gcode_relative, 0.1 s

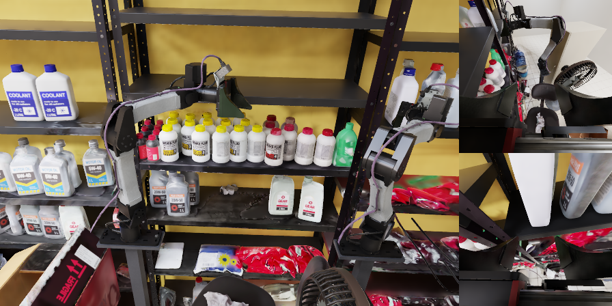R 331 -582 537, 99 -7 -13, -9 -99 -13, 86. L 210 31 615, -27 -96 -2, -96 27 2, 87. Camera -806 45 986, 88 3 -47, 4 -100 2

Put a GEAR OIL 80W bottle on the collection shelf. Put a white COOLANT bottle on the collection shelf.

M2
